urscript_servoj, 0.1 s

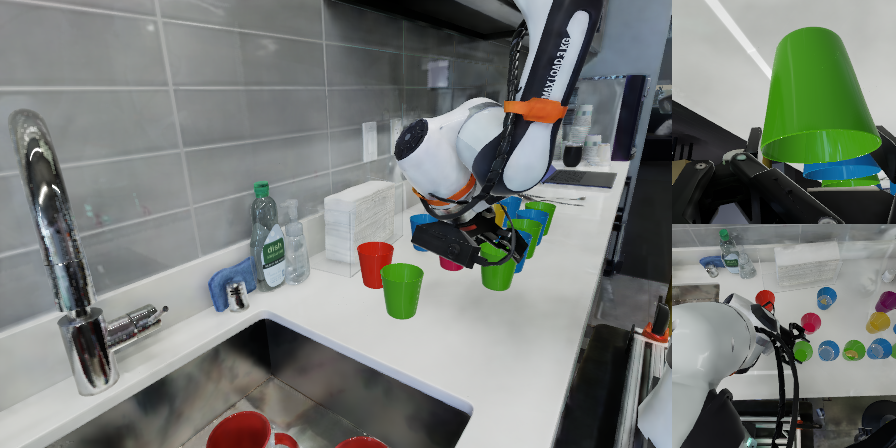R joints -33 9 13 -151 -72 130 151, 313 -260 74, -24 -66 -71, 94 -35 0, 77. Camera 103 470 375, 63 -71 -31, -75 -66 -4
servoj([-0.5803, 0.1561, 0.2219, -2.6280, -1.2532, 2.2686, 2.6437])
rq_move(30)

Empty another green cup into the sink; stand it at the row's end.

servoj([-0.5803, 0.1637, 0.2233, -2.6256, -1.2654, 2.2634, 2.6595])
rq_move(0)
